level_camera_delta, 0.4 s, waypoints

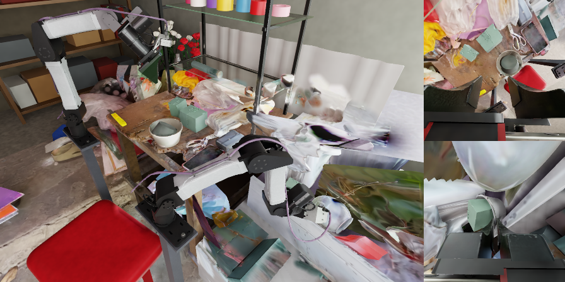R 343 812 637, 62 58 53, -17 76 -63, 6. L -220 379 912, 60 79 9, 14 1 -99, 63. Camera 881, 0 61 79, 100 0 0

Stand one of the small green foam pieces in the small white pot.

R502504506503499494512 L500500500500500499499
